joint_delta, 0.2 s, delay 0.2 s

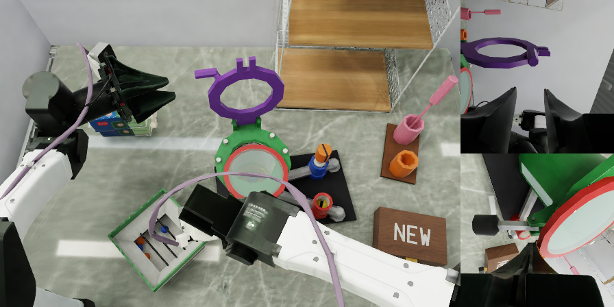R joints 64 100 89 -66 23 -39, 223 -35 176, 46 2 -89, 87 19 45, 0. L joints 0 93 58 41 63 -105, 393 148 312, 47 -88 4, 14 12 98, 31. Camera 6 -4 869, 43 5 -90, 5 -100 -3

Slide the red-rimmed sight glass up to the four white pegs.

R494502517515491493500 L500500500500500500501
